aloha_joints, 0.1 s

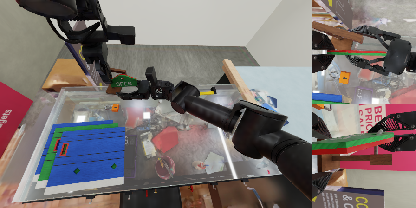R joints -53 -14 78 -52 -49 -16 34, 530 152 188, 23 95 -20, 97 -23 0, 64. L joints 49 157 40 -95 67 40 -46, 499 174 288, 0 0 -100, -100 -5 0, 8. Camera 164 26 656, 50 -10 -86, -8 -99 7
[0.854, 2.745, 0.692, -1.650, 1.177, 0.705, -0.802, 0.08, -0.919, -0.251, 1.364, -0.907, -0.854, -0.286, 0.598, 0.62]

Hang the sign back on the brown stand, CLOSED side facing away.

[0.861, 2.751, 0.702, -1.642, 1.217, 0.744, -0.780, 0.00, -0.919, -0.251, 1.364, -0.907, -0.854, -0.286, 0.598, 0.49]
